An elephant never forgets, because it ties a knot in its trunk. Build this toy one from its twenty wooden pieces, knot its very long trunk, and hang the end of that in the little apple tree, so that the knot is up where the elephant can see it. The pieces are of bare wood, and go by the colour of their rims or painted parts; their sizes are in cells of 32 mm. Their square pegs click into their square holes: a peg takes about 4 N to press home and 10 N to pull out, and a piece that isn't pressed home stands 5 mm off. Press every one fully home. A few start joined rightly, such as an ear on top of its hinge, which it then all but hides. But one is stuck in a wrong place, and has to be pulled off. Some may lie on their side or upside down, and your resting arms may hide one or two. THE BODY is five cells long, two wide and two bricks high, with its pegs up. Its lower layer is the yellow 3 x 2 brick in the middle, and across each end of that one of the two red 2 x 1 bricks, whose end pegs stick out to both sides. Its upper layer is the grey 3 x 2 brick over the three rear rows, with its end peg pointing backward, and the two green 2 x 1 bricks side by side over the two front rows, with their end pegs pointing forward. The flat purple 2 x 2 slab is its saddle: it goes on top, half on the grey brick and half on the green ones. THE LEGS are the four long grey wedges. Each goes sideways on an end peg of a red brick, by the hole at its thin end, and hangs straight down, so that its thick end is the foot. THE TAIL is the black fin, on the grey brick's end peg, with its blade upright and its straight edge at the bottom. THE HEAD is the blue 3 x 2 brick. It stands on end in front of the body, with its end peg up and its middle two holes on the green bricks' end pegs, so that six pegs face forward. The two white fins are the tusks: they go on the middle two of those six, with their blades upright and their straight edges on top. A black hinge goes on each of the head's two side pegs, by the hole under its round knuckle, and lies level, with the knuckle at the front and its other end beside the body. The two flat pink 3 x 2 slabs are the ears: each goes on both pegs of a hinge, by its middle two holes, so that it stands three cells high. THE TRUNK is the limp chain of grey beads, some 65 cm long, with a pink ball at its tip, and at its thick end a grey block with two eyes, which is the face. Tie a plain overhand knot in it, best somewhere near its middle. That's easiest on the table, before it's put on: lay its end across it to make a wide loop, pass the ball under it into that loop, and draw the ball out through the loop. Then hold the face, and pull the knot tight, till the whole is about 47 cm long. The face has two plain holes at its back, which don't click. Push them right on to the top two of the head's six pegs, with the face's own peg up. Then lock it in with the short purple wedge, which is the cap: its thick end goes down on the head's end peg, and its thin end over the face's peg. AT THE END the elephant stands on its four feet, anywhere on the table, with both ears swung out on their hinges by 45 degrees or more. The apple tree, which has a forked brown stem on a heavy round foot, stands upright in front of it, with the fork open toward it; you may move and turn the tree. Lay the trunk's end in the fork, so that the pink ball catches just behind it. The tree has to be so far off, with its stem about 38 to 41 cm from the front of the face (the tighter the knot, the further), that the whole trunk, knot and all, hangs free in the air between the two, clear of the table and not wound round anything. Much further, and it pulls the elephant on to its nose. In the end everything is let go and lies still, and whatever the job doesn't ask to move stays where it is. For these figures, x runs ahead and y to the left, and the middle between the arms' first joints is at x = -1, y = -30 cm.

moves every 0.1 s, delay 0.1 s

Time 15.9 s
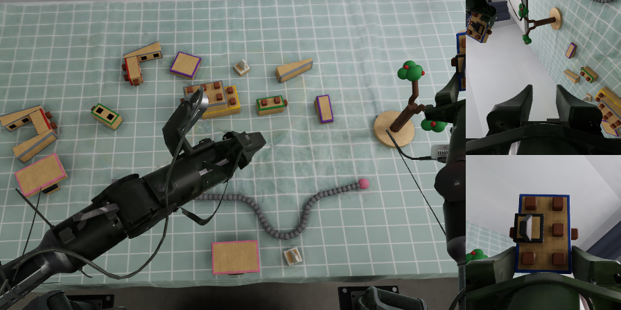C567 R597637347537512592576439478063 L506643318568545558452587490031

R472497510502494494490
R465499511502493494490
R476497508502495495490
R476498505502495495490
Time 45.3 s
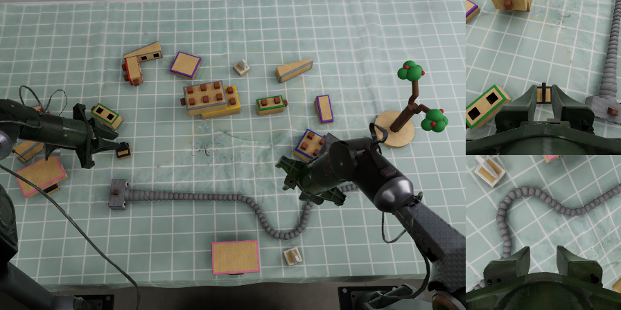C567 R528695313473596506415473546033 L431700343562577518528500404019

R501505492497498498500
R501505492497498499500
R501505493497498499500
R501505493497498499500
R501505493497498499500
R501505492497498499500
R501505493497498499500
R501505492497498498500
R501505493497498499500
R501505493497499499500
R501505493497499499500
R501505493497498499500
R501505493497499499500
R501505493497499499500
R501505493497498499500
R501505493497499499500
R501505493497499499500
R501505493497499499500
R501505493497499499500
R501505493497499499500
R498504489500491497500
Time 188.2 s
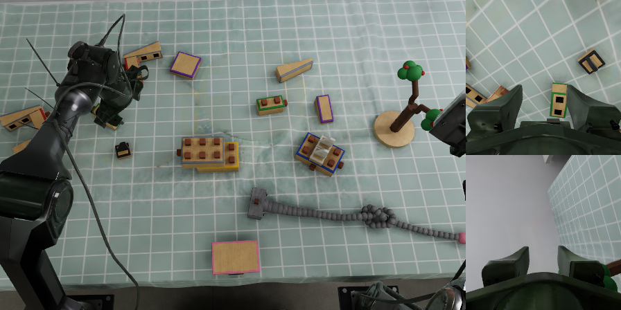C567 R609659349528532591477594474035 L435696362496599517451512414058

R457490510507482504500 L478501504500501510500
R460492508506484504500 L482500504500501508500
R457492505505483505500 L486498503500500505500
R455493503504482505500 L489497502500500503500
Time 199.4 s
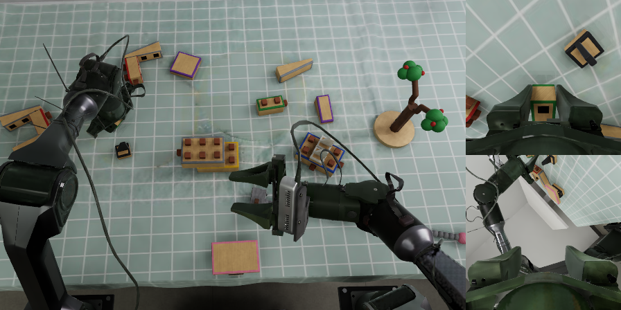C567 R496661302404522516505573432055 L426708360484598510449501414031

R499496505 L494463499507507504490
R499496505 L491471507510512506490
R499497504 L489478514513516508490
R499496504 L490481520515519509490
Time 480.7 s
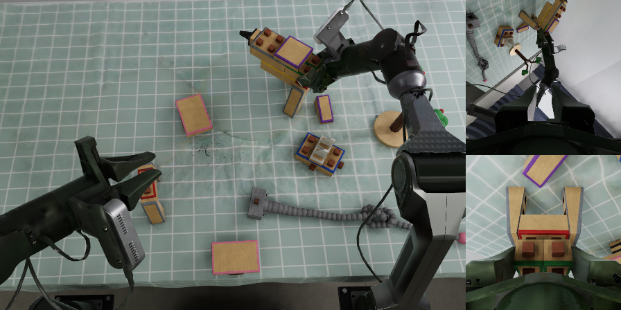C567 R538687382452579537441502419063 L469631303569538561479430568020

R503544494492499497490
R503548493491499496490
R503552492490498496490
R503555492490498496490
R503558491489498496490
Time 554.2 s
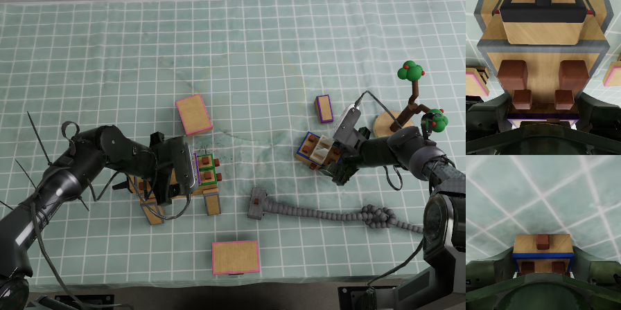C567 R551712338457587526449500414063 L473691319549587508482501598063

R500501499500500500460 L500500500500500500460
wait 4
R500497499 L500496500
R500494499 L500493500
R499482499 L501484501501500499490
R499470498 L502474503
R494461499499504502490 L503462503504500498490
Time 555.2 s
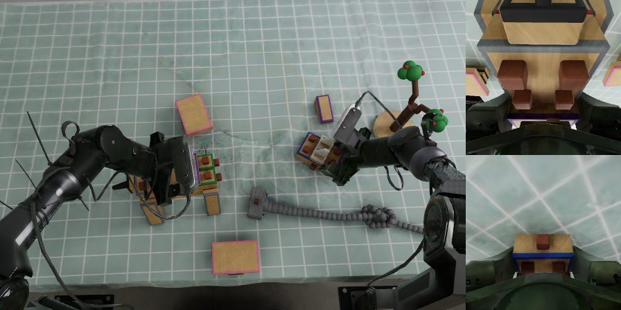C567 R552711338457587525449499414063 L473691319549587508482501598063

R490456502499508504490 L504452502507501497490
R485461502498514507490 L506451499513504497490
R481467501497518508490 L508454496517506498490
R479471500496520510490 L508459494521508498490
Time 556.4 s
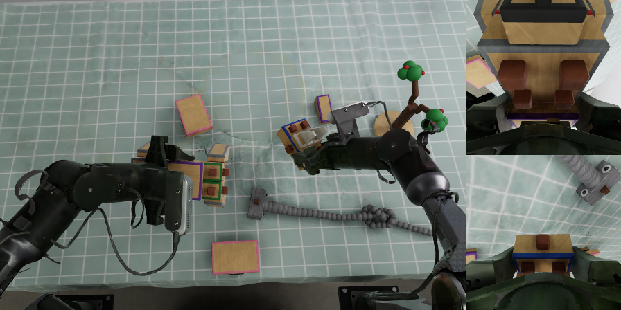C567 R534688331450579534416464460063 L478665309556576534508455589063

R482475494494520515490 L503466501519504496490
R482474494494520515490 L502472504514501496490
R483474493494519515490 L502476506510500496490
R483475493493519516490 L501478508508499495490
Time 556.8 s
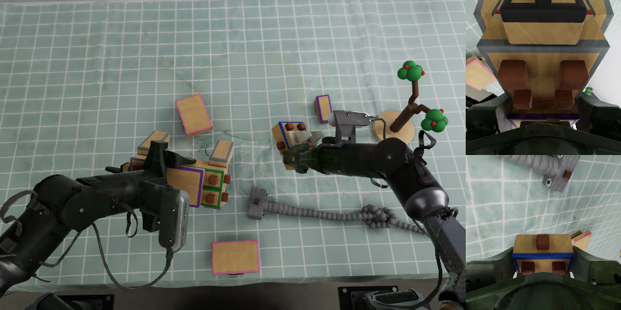C567 R527683328446575537416448483063 L478662308557573538513447584063

R484475492493518516490 L501478508508499495490
R484475492493518517490 L501478508508498495490
R485475491493518517490 L502478508508498495490
R485475490492517517490 L502478509508498495490
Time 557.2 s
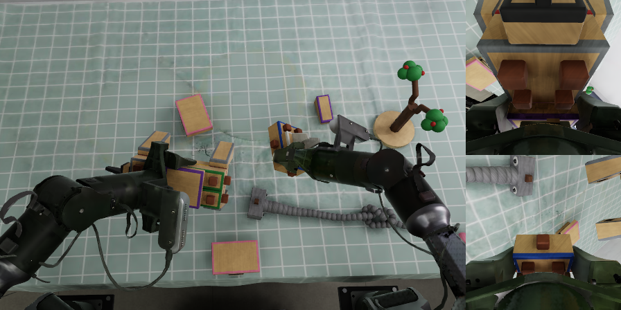C567 R523678324442571539423436503063 L478663307558573537514446583063

R486475490492517517490 L501477509508498495490
R487475490491516517490 L501477508508498495490
R487476489491516517490 L501478508507498495490
R488476488491515518490 L501478508507498495490
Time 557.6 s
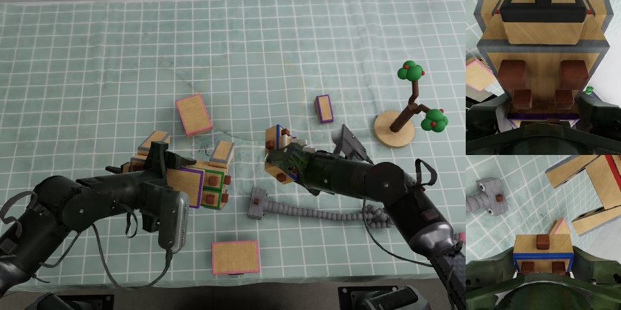C567 R517673319437566541440425527063 L478663308558573538513446583063

R488476488491515518490 L501478509508498495490
R489476488490514518490 L501478508508498495490
R489476488489513518490 L501478508507498495490
R490476487489513518490 L501477509507498495490
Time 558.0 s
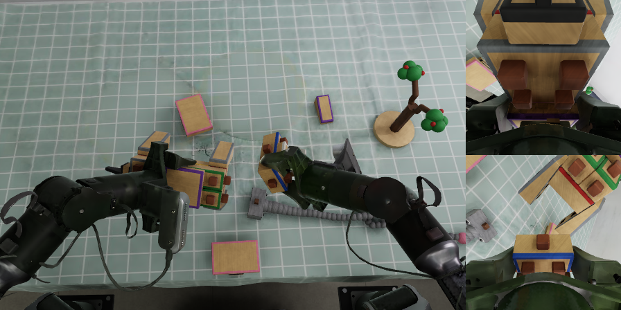C567 R514669314432561541456422544063 L478663308558573538513446583063

R490476487489513519490 L501477509508498495490
R491477486489512519490 L502477508508498495490
R492477486488512519490 L502477508507498495490
R493477486487511518490 L502477509508498495490
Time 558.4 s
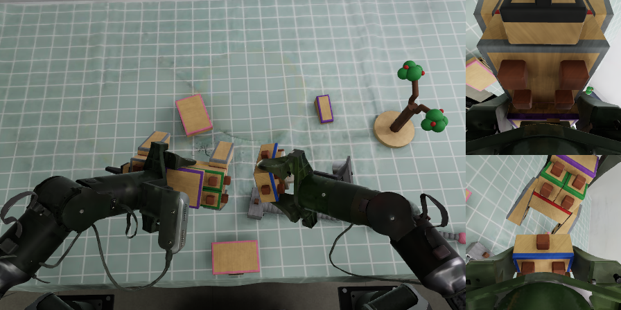C567 R510664308426554541480425563063 L478663308558573537513446583063

R493477486487511518490 L501477509508498495490
R494478485487510518490 L501477509508498495490
R494478485487510518490 L501477509508498495490
R497482491492507513490 L502477509508498495490
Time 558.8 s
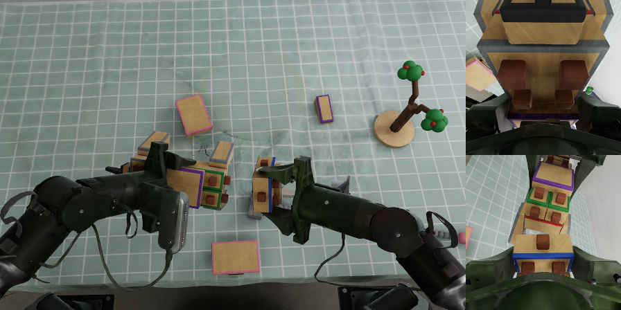C567 R508660303423549540497434575063 L478663308558573538513446583063

R495483494493506511490 L501477509507498495490
R494484495494505510490 L501479508506498496490
R495485497496505509490 L501481507506498496490
R494487500499504506490 L502481506506499496490
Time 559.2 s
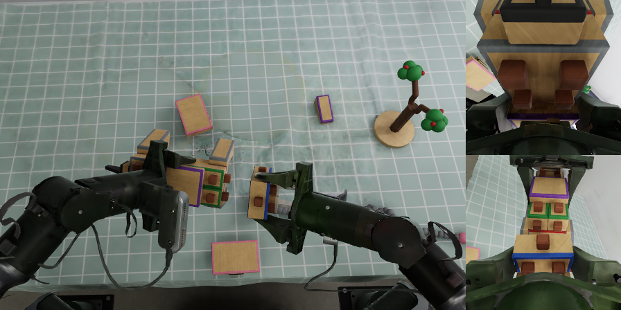C567 R506658300420546539508444582063 L478662308558571539512445583063

R493488502501503504490 L501482506506498496490
R493489503502502503490 L501482507505498497490
R493490505502502502490 L501482507505498497490
R493490506503501502490 L501483506505499497490
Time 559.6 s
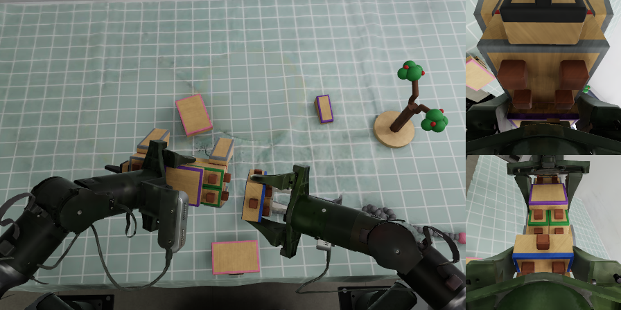C567 R504657299419544539512446583063 L478661308558571539512445582063

R493489506503501502490 L501484506505499497490
R495488506503501502490 L501484506505499497490
R497487506503502502490 L501484506505499497490
R498487505503502502490 L501484505505499497490
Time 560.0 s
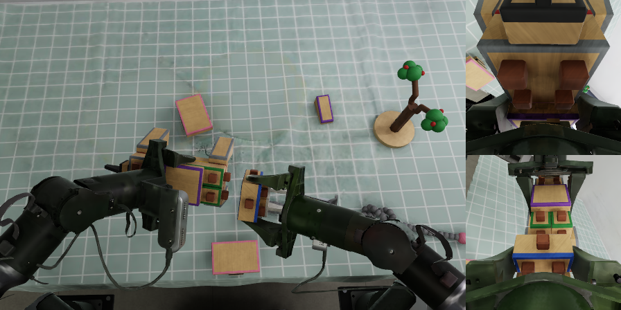C567 R503657299419544539511446584063 L478661308558571540512444582063

R498487505503502502490 L501484506505499497490
R499487506503501502490 L501486505505499497490
R499487506504501502490 L501487505504499497490
R499487505504501502490 L501487505504499497490
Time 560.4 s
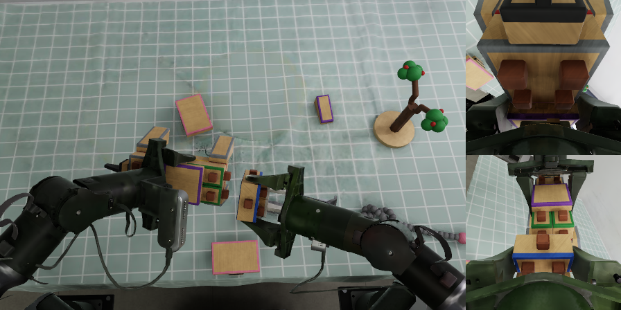C567 R502657299419544540512446584063 L478660309559570540511444582063

R499487505503501502490 L501488504504499497490
R499488505503501502490 L501488504504499497490
R499488505503501502490 L501488504504499497490
R499487505503501502490 L501488504504499497490
R499487505503501502490 L501488504503499498490
R499488505503501502490 L501489504503499498490
R499487505503501502490 L501490504503499498490
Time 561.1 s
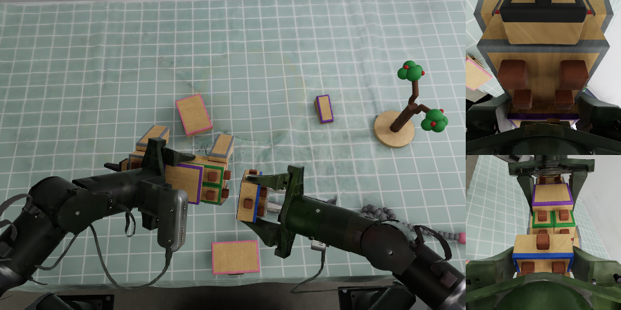C567 R502657299419544540512446584063 L478659309559570541511443581063

R499487505503501502490 L501492503503499498490
R499488505503501502490 L500492503503499498490
R499488505503501502490 L500492503502499498490
R499488505503501502490 L500493503
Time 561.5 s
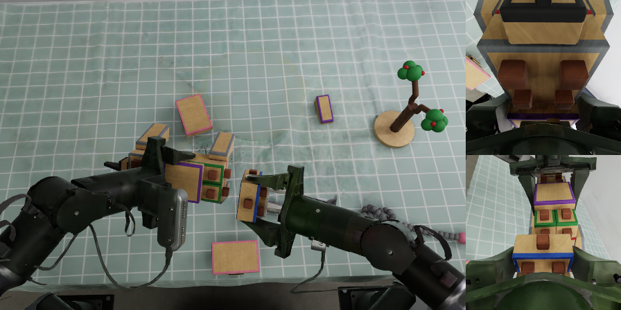C567 R502657299419543539512446584063 L478659309559569542511442581063

R499488505503501502490 L501494502
R499488505503501502490 L501494502
R499490504503501501490 L501494502
R500491504 L501494502
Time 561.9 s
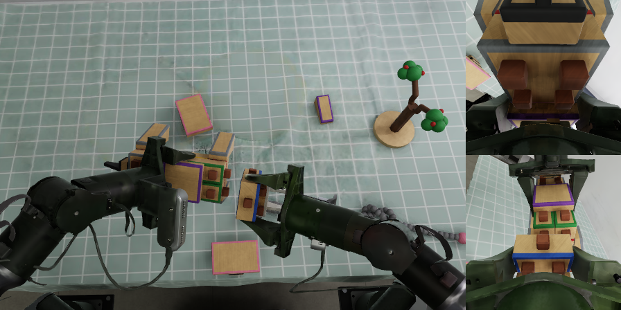C567 R502656299419543540512446583063 L478659309559569542511442581063

R500491504 L501494502
R500491504 L501494502
R499491504 L501494502
R499491503 L501494502
R500492503 L500494502
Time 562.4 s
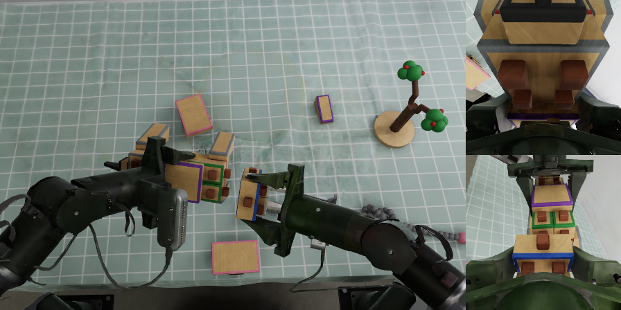C567 R502656299419543540512446583063 L478659309559569542510442581063

R500492504 L500494502
R500492504 L501494502
R499492503 L501494502
R499492503 L501494502
R499492503 L501494502
R500492504 L501494502
R500492504 L501494502
R500492503 L501495502
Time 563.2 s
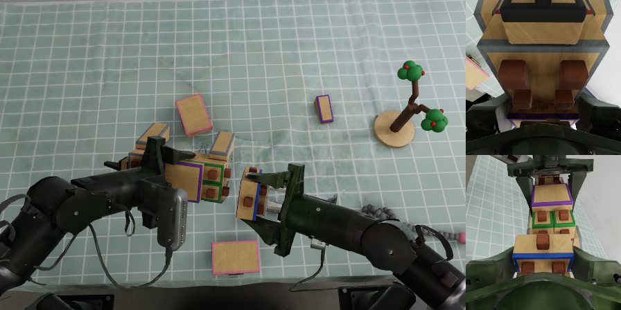C567 R502656299419543540513446583063 L478658309559569542510442581063

R499492503 L500496501
R499492503 L500496501
R499492503 L501496501
R499492503 L500496501
R500492503 L500496501
R500492503 L500496502
R500492503 L500496501
R499492503 L500496501
R500493503 L500496501
R500492504 L500496501
R500492504 L500496501
R499492503 L500497501
R499492503 L500498501
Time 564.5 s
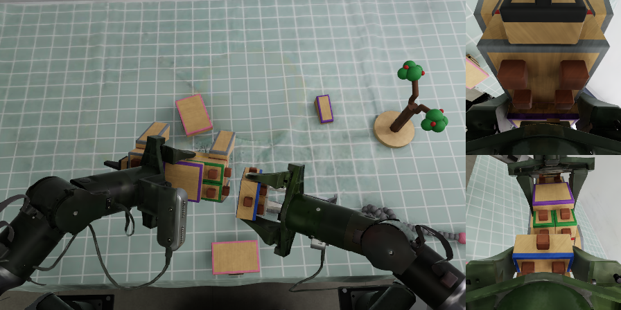C567 R502656299419543540513446583063 L478658309560568542510441580063

R499492503
R499492503
R499492503
R500492503
R500492503
R499492503
R499492503
R500492504
R500492503
R500492503
R499492503
R499492503
R498490503
R498488504
R497486505503500500490
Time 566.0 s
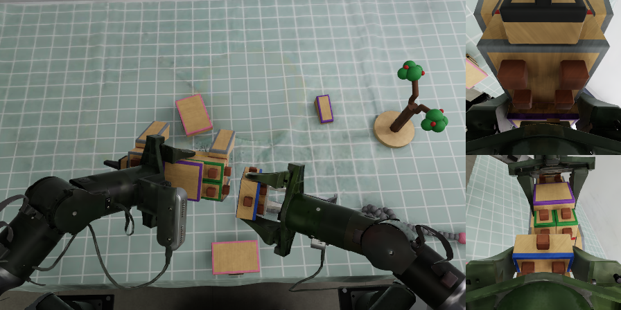C567 R502656299419543540513445583063 L478657309560568543510441580063

R496485505504500499490
R495485504504500499490
R495486504503500499490
R495483506504500498490
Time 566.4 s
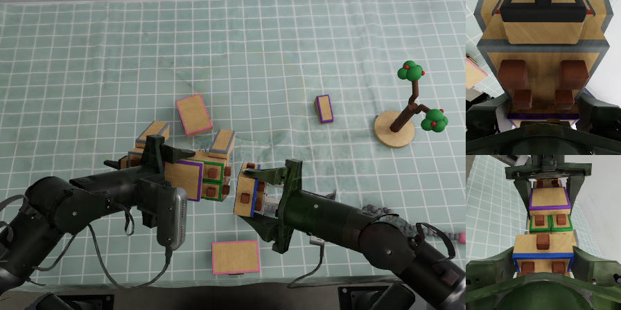C567 R501653300420543541511444582063 L478657309560568543510441580063

R494481506504500498490
R496484504503500499490
R498490502
R499493501
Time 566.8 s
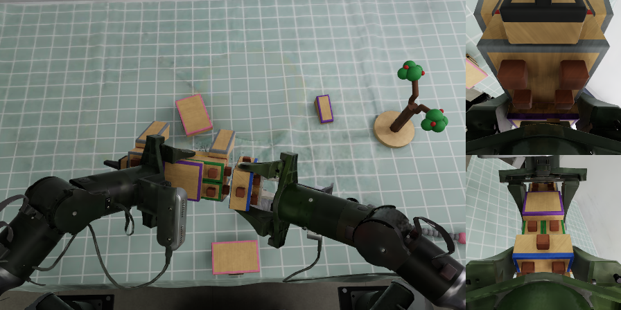C567 R500650302421544542510442581063 L478657309560568543510441580063

R499494501
R499494501
R499493501
R499493501
R499493501
R499493501
R499493501
R499495501
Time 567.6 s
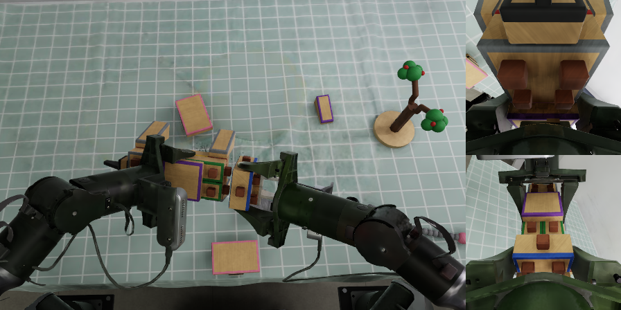C567 R499649302421544542511442581063 L478657309560568543510441580063

R499497500
hold
hold
hold
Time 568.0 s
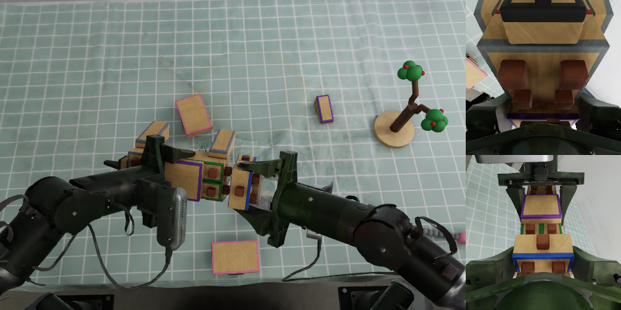C567 R499649302421544542510442581063 L478657309560568543510441580063

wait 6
R500500499501499500490
R500501498500499501490
R500501497
R500502497
R500502498
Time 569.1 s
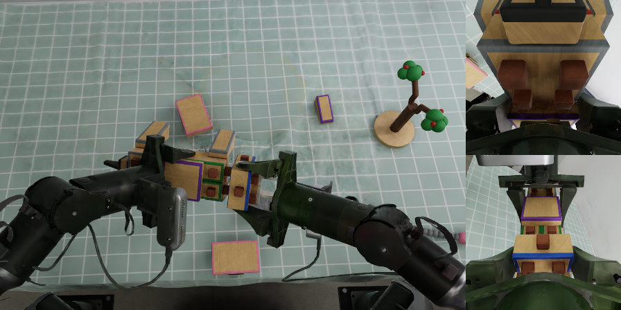C567 R499648301420543541510441580063 L478657309560568543510441580063

R500502499
R497502499
R494502500
R494502500499500501490
R495500501
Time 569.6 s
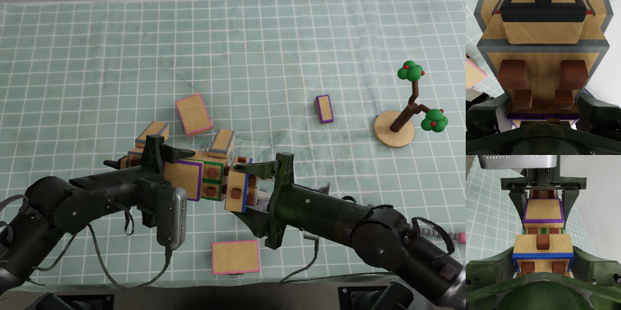C567 R497649301420543541510442581063 L478657310560568543509441580063

R497499500
R498499500
R498499499
R498499499
R498499499
R498499499
R498499499
R498499499
R498499499
R498499499
R498499499
R498499499
R498499499
R498499499
R498499499
R498497502500500502490 L501502498499501501490
R499495504501501503490 L502503496
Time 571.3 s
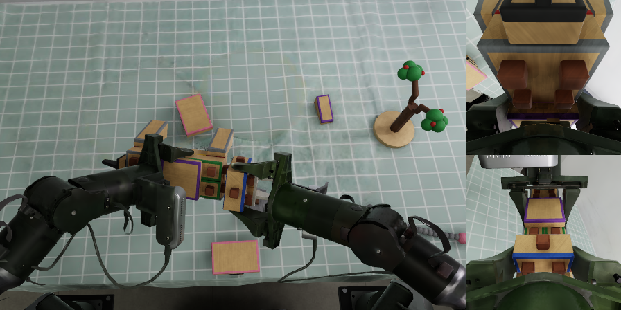C567 R497649301420543541509441581063 L478657310559568544509441580063

R499493505501501503490 L502504495498502501490
R500492506501502503490 L503504494498503501490
R500492507502502503490 L503505492497503501490
R500491508502503503490 L503506491497504501490
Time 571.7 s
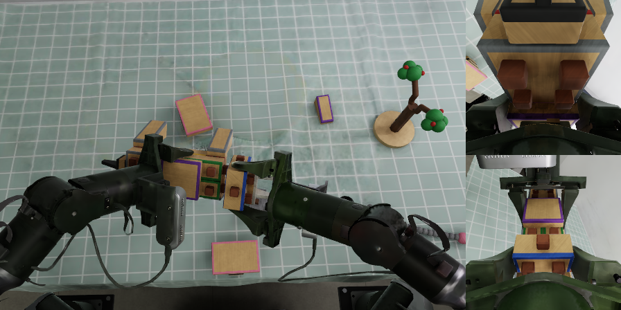C567 R497649301419543541510441580063 L478657310559568544509441580063

R500490509502503503490 L503507490496504502490
R500490508502503504490 L503507491496504502490
R500490507502503503490 L503507491496504501490
R500490507502502503490 L503506491496504502490
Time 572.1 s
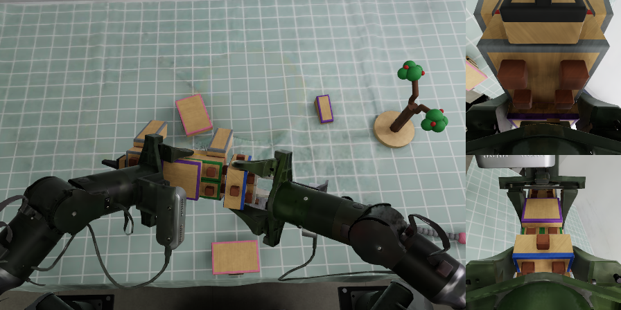C567 R497649302419543541510441580063 L478657310559568544509440580063

R500490507502503504490 L503507491496504502490
R500490507502503503490 L503507491496503501490
R499490507502503503490 L503507491496504502490
R500491508502503503490 L503507491496504502490
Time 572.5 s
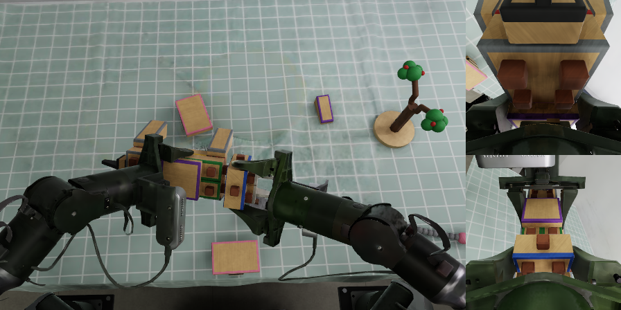C567 R497649302419543541510441580063 L478657310559568544509441580063

R500490508502503503490 L503507491497504502490
R500490508502503503490 L503507491497504502490
R500490507502502503490 L503507491496504502490
R499493505501502503490 L503504492497503501490
R498495502501501502490 L504502494498503500490
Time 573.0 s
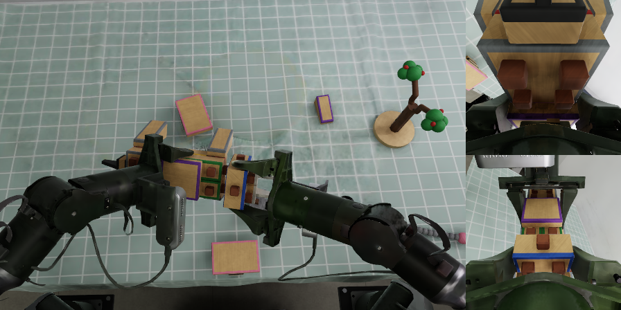C567 R497649302419543541510441580063 L478657310559568544509441580063

R498497501 L504501495498502499490
R498499501500501502490 L504500495
R498501500499500501490 L505498496499502498490
R498503498 L505497497
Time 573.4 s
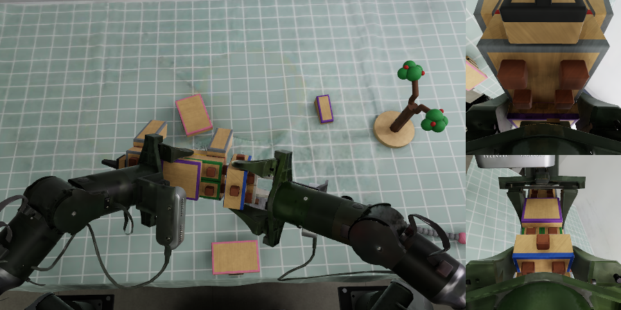C567 R497649302420543541510441580063 L478657310559568544509440580063

R497504497498499501490 L505496498500501497490
R497504497 L505496498
R498504497 L505496498
R498503497 L505496498
R498503497 L506496498
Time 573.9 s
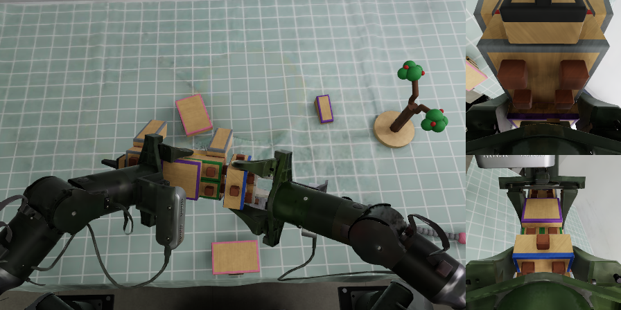C567 R497649302419542541510441580063 L478657310559568544510440580063

R498504497 L506496498
R498504497 L506496498
R498504497 L506496497
R498504497 L506496497
R497503497 L506496498
R498503497 L506496498
R497506495497499499490 L506493499500500496490
R497509493496498499490 L506491500501500496490
R496510492496498499490 L507490501501500495490
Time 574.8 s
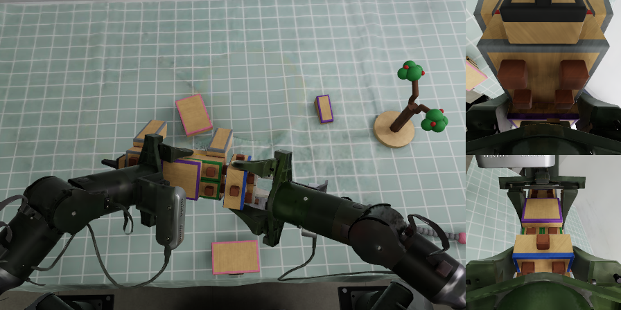C567 R497649302419543541510441580063 L478657310559568544510440580063

R496510491496497499490 L507489502502499495490
R498513491495498498490 L504488505503498495490
R498514490495497497490 L504487506503498495490
R498516489495497497490 L504486507503498494490
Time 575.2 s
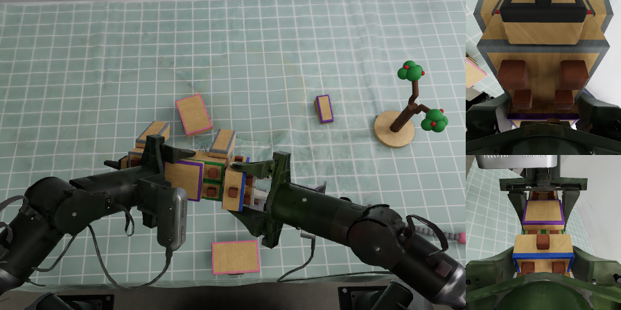C567 R497649301419542541510441580063 L479657309560567543509441580063

R498516489495496497490 L504486507503498494490
R498516489495496497490 L504486507503498495490
R498516489494496497490 L504486506503498495490
R498516489494497497490 L504486506503497495490
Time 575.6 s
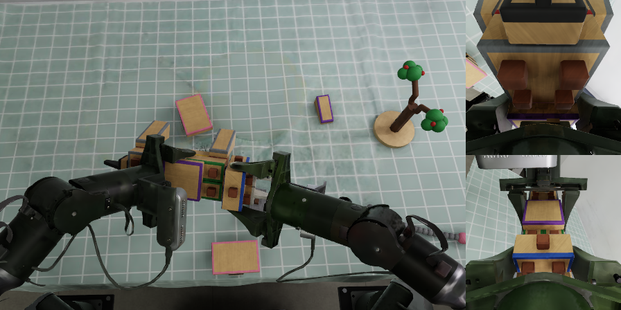C567 R496649301419542541510441580063 L479657309560567543509440580063

R498515488494497497490 L504486506503497495490
R498515488495496497490 L504486506503498494490
R498515489495496497490 L504486507503498494490
R498515489495496497490 L504486507503498495490
